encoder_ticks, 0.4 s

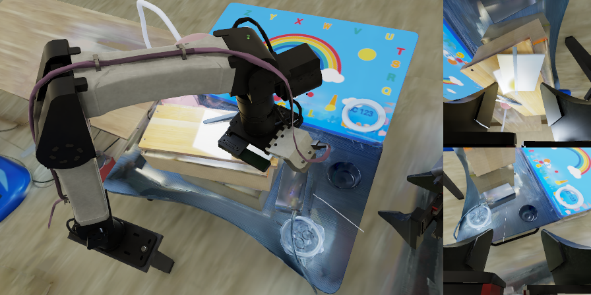R joints -31 101 43 -57 -71 -116, 248 -251 155, 38 88 -30, 92 -39 0, 86. L joints -47 111 92 -71 0 60, 262 40 201, 0 0 -100, -96 29 0, 75. Camera -34 -135 761, 40 34 -85, 37 -91 -19
1691,3199,2541,1403,1242,733,86,1514,3313,3098,1243,2049,2728,75

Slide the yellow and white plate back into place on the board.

1691,3199,2541,1403,1242,733,87,1514,3323,3085,1252,2045,2728,75
